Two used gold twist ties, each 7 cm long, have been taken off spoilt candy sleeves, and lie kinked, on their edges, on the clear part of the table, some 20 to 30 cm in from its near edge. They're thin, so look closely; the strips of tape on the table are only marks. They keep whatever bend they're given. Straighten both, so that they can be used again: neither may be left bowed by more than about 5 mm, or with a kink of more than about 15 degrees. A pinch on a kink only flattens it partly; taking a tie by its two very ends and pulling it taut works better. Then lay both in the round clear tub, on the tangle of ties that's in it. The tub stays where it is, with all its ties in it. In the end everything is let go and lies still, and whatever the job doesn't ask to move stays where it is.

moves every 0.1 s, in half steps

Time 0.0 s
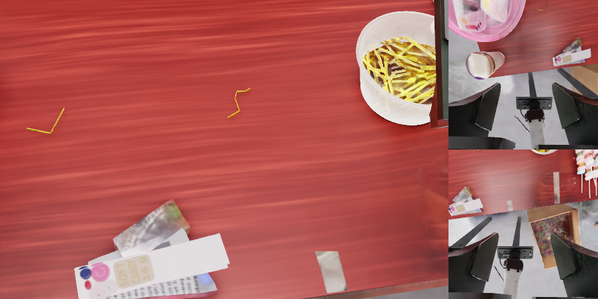C558 R561597322500585552600498505087 L439594318492586551600504509087

R489518516500506502495 L517514507502502500495
R478536535497514504495 L532526515504506499495
R467552551499522504490 L547536522508508499490
R465554565501526504493 L555528525516506499493
R468556572503532505500 L556522528520504499500
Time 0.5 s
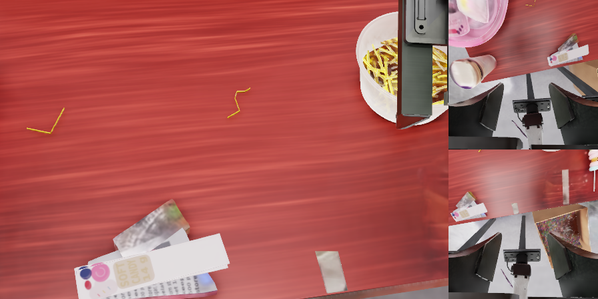C558 R555606327501588548600500498076 L447604320498587549600502501076

R482534558506526503500 L533504524520500501500
R480534558506528503492 L532506528520498501492
R476538559506528503492 L536512530520500501492
R467552565504530503495 L550524531518504501495
R477542551502524502500 L534508526518500501500
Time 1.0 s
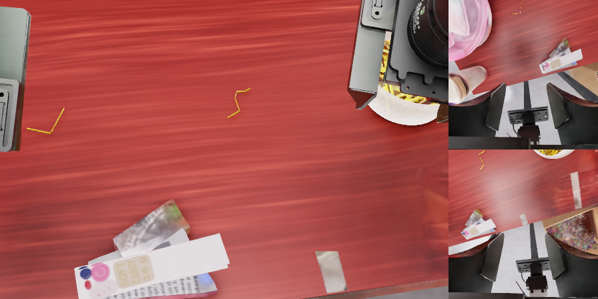C558 R549615336505588547599502485068 L456611324502585553600501495069

R479540553504526503493 L532508530520498499492
R476540557504528503493 L538510531520498499492
R467554565504530503495 L550522531520502499495
R475544551502524502500 L536508526518500499500
R477542551502524502492 L534506530520500499492
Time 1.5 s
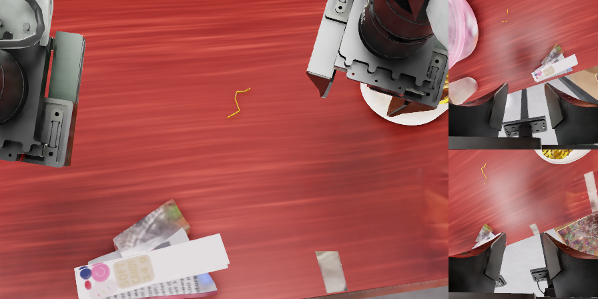C558 R543624345509589545596504473061 L465619327505583555600501490062

R477542555504528503492 L537506534521500497492
R467552563502530502495 L551520535521502497495
R473536552504522501500 L536508528519500497500
R472526558508524501493 L537510533519500497492
R473522564510526504493 L540514539519500497492
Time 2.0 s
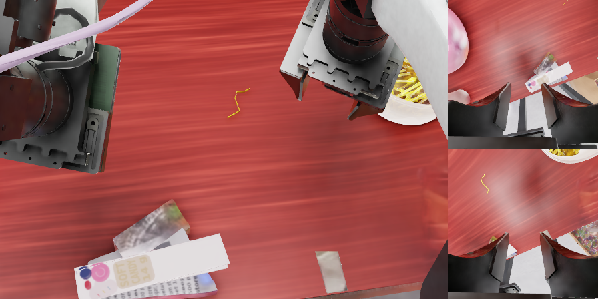C558 R537635353514591540591504460049 L473625332508579561599501485049

R465532575510530504495 L552526539518502499495
R474528557506524503500 L539520533514500498500
R473532552506524501492 L539522537514500498492
R472530558506526501493 L542524541515500496492
R464538571506528503500 L554534541517504497495
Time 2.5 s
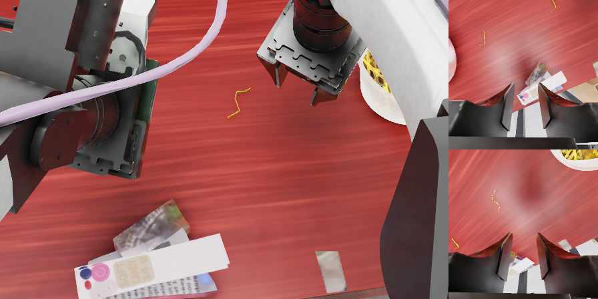C558 R531643363517591538585506448040 L482632336513576564598501480040

R473532554504522501500 L539524533512500498500
R474536546502524502493 L539520535514500498493
R474536548504526501493 L542516539517500497493
R468538558504528503495 L548526538515502496500
R475536538500522500500 L538524531512500498500
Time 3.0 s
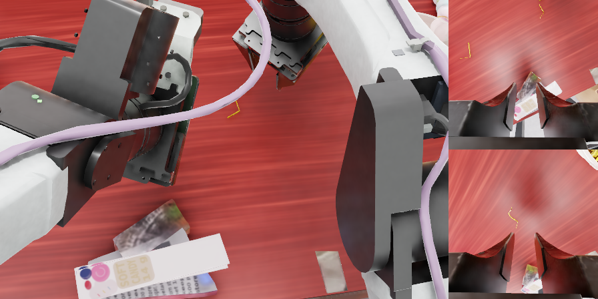C558 R524652374519591537577510437033 L491639340516573566597501475033

R481534527496520499494 L532516530513498496495
R487526520496518497495 L528508529513498496495
R489524520496516497500 L526508527513498496500
R490526511492514497500 L523510522511498498500
R491526503490512496500 L519508519509498497500
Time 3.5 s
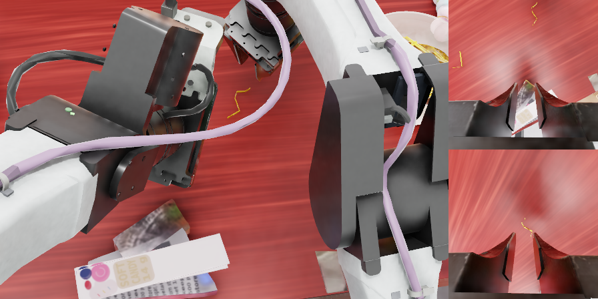C558 R520657381519591537571513431028 L495643343519571568596501472029

R497520495493510495500 L515502517508496499500
R497516491493508495500 L512502516506496499500
R497516493493508495500 L512502514506496499500
R496520499493508495500 L512504514506498499500
R496524499493508495500 L514506514506498499500
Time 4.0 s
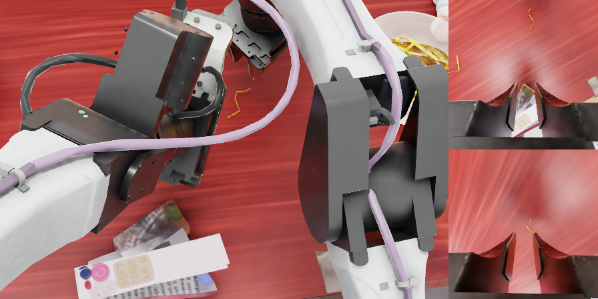C558 R518659383520591536568514428028 L497644344520570569596502471029

R497522493491508494500 L512504512506498499500
R500516490491506494500 L508504511506496499500
R502510488493504495500 L505502509504496499500
R505508485493502493500 L505500509504496499500
R505508485493502493500 L503500507
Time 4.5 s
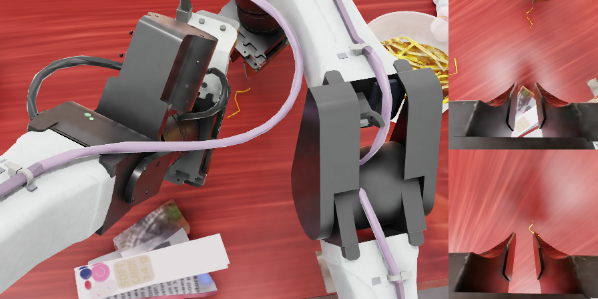C558 R517660384521591535567513427028 L498645345520569570596501471029

R505508485493502493500 L503500507
R504508487493502495500 L503500507
R503506492 L501500504
R503504496
hold
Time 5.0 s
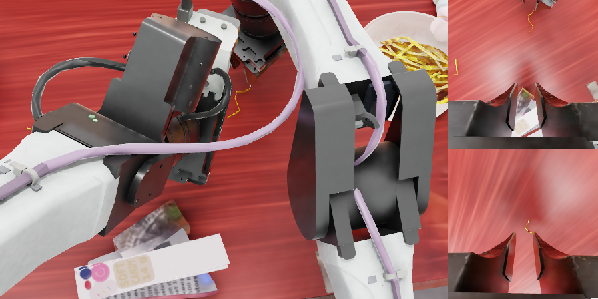C558 R518661382523592532567509426028 L499645346519568571596501473029

hold
hold
hold
hold
hold
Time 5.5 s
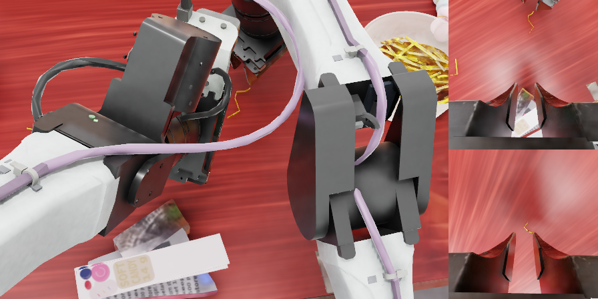C558 R518661382523592532567509426028 L499645346519568571596501473029

hold
R509512506500508500500
R519522509500514500500
R519522509498514500500
R515524505498510500500
R512522502498506500500
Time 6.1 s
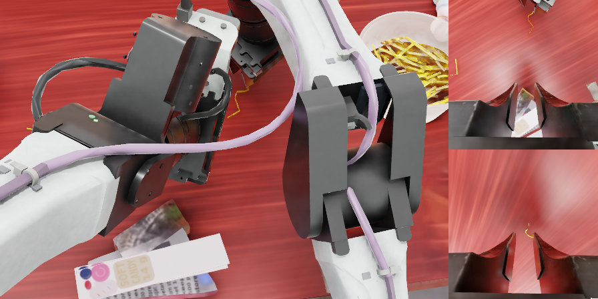C558 R518664383525592530563508423028 L499645346519568571596501473029

R512522500496504499500
R512522500
R512526500
R510520500496502499500
R510516502
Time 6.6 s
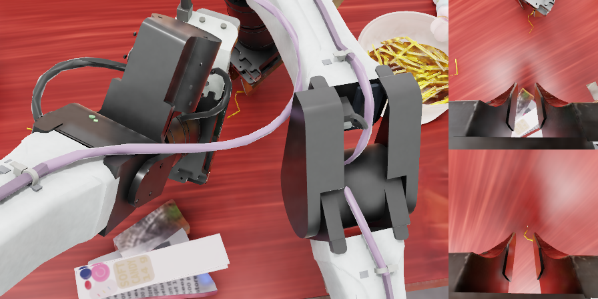C558 R518667382525593528563506423028 L499645346519568571596501473029

R510518502
R510516502
R510514502
R510512502
R510512502
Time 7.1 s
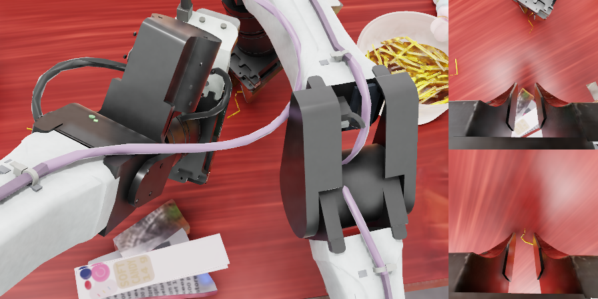C558 R518670382526593526563504423028 L499645346519568571596501473029

R509506506
R509506506
R509506506
R509506506
R507506505
R507506505
R507506505
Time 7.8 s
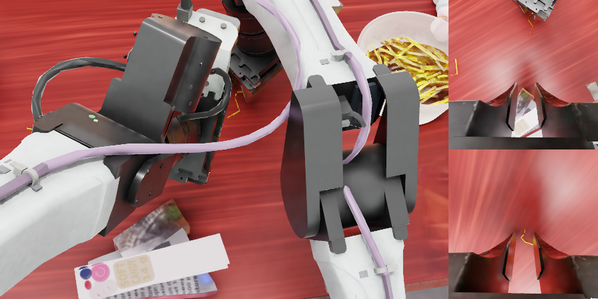C558 R518670382526593526563504423028 L499645346519568571596501473029

R507506505
R507506505
R507506505
R507506505
R509506506500502500483
R511506508500502500483
R509504508500502500478
R504504503498500500488
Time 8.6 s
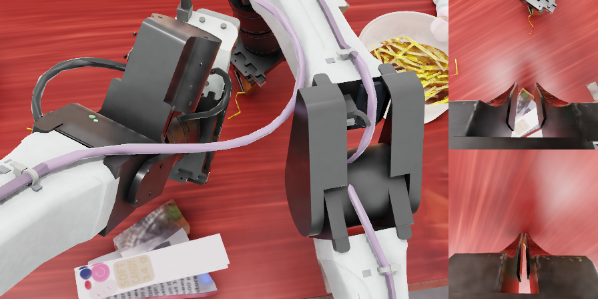C558 R520670382526593526562505422002 L499645346519568571596501473029

R498504502
R496504501
R496504499
R496504497
R492486487 L507506505506498499500
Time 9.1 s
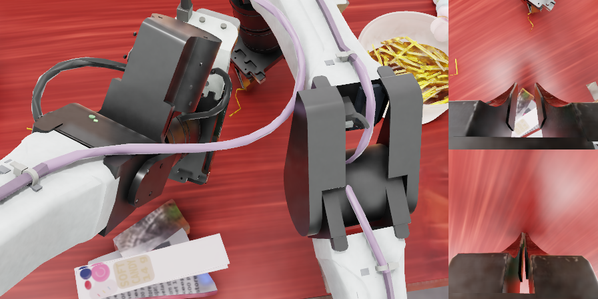C558 R520670384526593528562506422001 L499645346519568571596501473029

R489468478 L516514513515498496500
R479448458494496497500 L528522525526496492500
R475432445493494495500 L534522540536492490500
R477430445493494495500 L529510545534490489500
R473420443495492495500 L529504547535488487500
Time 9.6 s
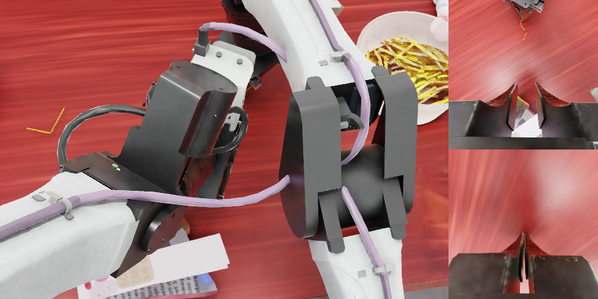C558 R518669379527593523563501423001 L504653346521560577596503471029

R474414449499492496500 L524494549535488485500
R480410452501494496500 L523496544533488485500
R483414459503494496500 L520498540529490486500
R486422461 L518494537526490488500
R489430466501496496500 L516492535524490488500
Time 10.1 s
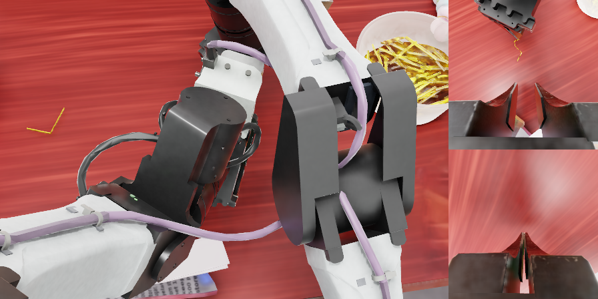C558 R515663374528593522566498425001 L508655351522548585596502474029

R491434468 L515494531522490489500
R491434470 L512498526520492491500
R489434478 L507498521515492492500
R491434482506498501500 L507498521515492492500
R493436483 L509498522517492493500
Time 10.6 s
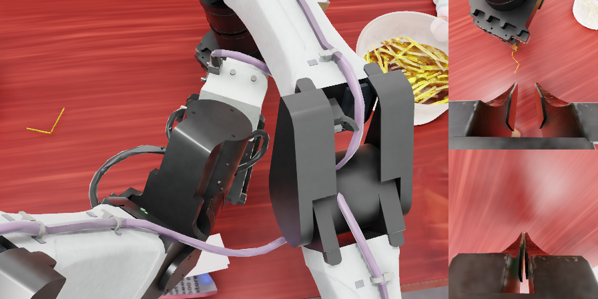C558 R514662372529593520566496425001 L510656353522541589597502475029

R495436483 L507500519513492492500
R494436485506498501500 L502500514511494494500
R494436485506498501500 L498494514509494495500
R494442489506498501500 L498494512507494495500
R495456493506498501500 L496498512505494497500
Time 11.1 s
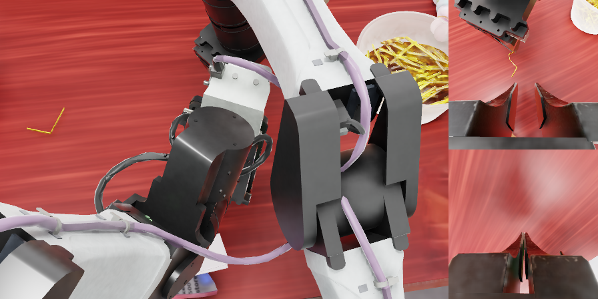C558 R513657370529593522567497426001 L511656354522537590597501476029

R498474498 L496498512505494497500
R500492502 L496500510505494497500
L497498506
R499504504 L499498504
R499504504
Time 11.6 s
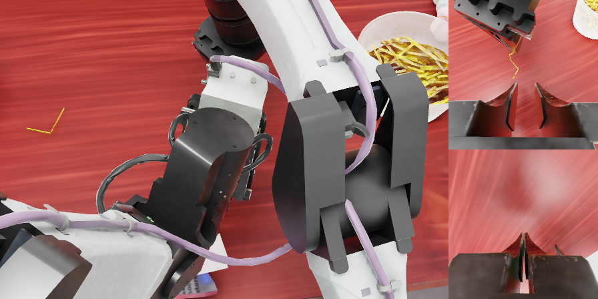C558 R513654369528593523567498426001 L511656355520535592598500478029

R499504504
R500506502
R500506502
R500506502
R500506502
R500506502
R500506502 L496502499498510502500
R500506502 L490502500500520502500
R500506502 L484502499500534502500
R500506502 L482496501500546502500
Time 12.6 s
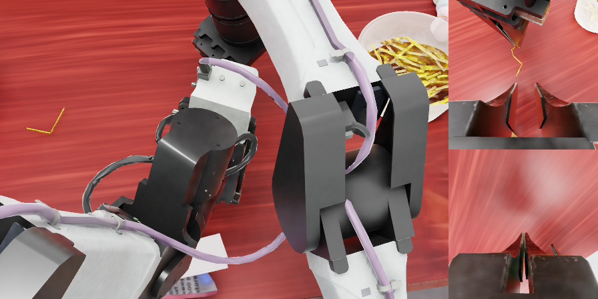C558 R513654369528593523567498426000 L508659355525537589596500474029

R500506502 L487482504504556501500
R500506502 L498472500507562497500
R500506502 L507468495509562497500
R500506502 L513468492509560497500
R500506502 L527468498511548498500
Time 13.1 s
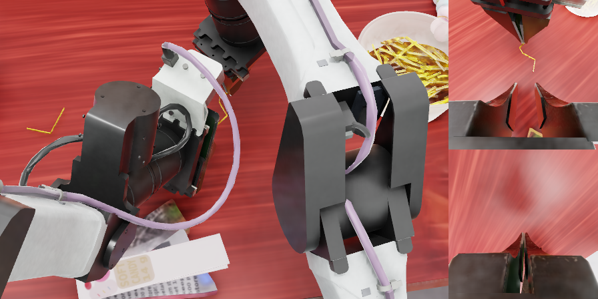C558 R513654369528593523567498426000 L503660358547538580587497451029

R500506502 L532468505508536499500
R500506502 L534470514508526499500
R500504502 L526476516506518501500
R500504500 L522490514502514502500
R500504500 L520494511502512502500
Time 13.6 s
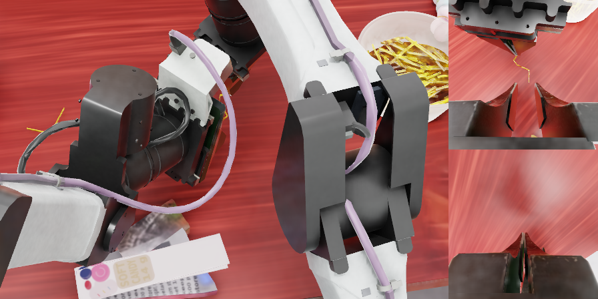C558 R513654369528593523567498426000 L506657360553535577583498444029

R500504500 L520492515502512502500
R500504500 L518492513502510502500
R500504500 L517490509502510502500
R500504500 L515490505502510502500
L514490502502510502500
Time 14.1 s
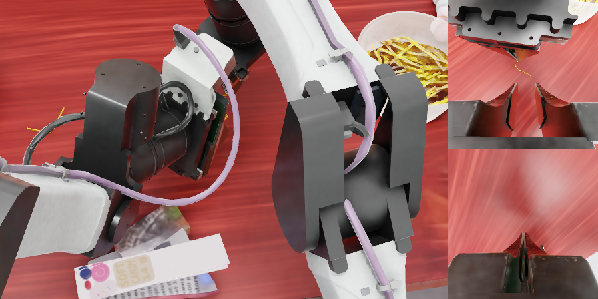C558 R513654370528593523567498426000 L506657362553535577583498444029

L514490502502510502500
L514490502502510502500
L514490502502510502500
L512492500502510502500
L509498497500508502500
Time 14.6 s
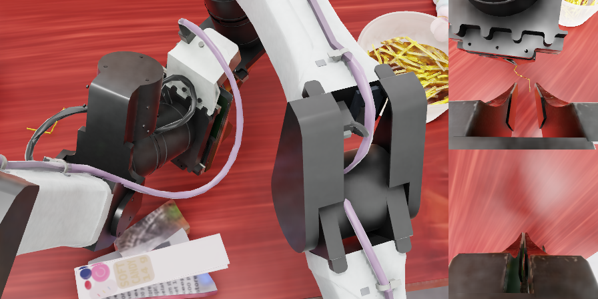C558 R513655370529593523567498426000 L508656363555535576581499441029

L505502495
hold
hold
hold
L500496502
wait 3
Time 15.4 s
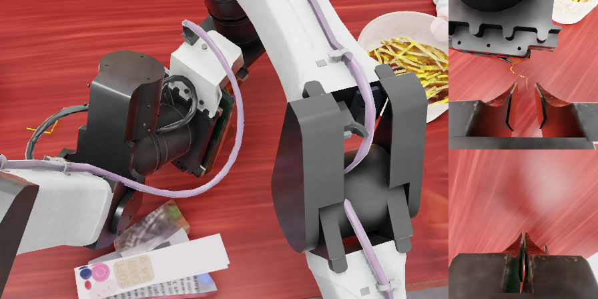C558 R513654370528593523567498426000 L508656362557536574580499440029

L500498502500500498471
L500498502500500498471
L500498502500500498487
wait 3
R502500500 L498498502
R504500501500498500500 L496498499
R508500501500496500500 L494498499
R508502501500494500500 L492498497500504500500
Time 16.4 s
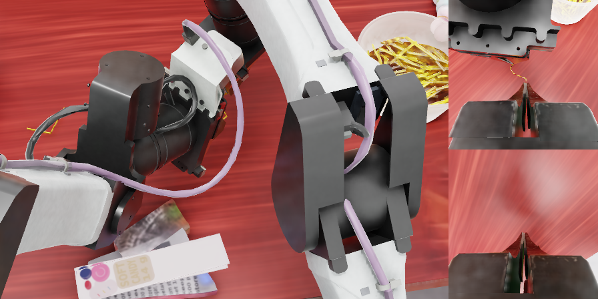C558 R513654370528593523568498426000 L508656362557536574579499439000

R508502499500492500500 L490498496
R511502498500490500500 L488498498
R512498498500490500500 L486494502504504501500
R514488498504490501500 L485486506508506499500
R514480500504490503500 L486480510511506498500
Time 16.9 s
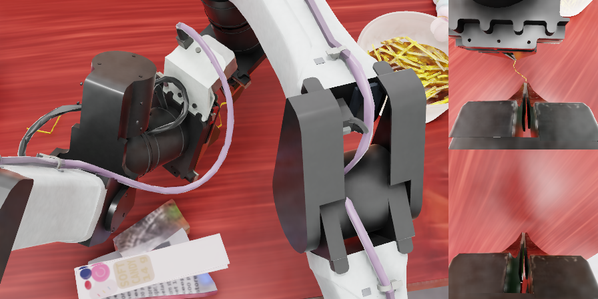C558 R514657369529593523571495430000 L506659361559539571578496437000

R514478498504492503500 L488478512511504498500
R512480502504494503500 L492480509510502500500
R512480500504496503500 L495478507510502500500
R510480502504496503500 L495478505512502500500
R510480502 L495478505512502500500
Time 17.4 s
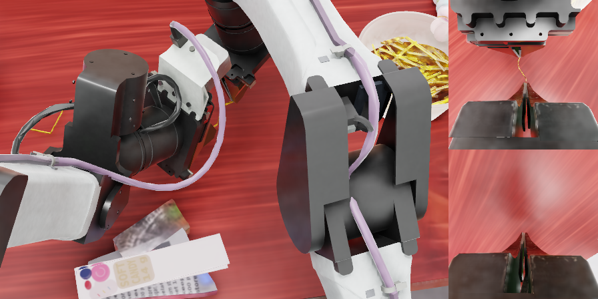C558 R515657369528593523573495431000 L506659361560539570577496437000

R510478502 L493478505510502500500
R510480502 L493478505510502500500
R510478502505500505500 L493478505510502500500
R508480501505500505500 L495478505510502500500
R503480505505500505500 L495480505510500500500
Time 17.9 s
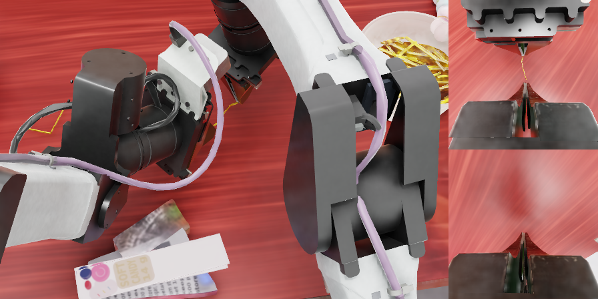C558 R517656369528593524573495432000 L505658361560538570577496436000

R497484506505500505500 L495480505510500500500
R495488503 L496486501506500499500
R496494501 L496490499
R496498497 L497494495
L499496494
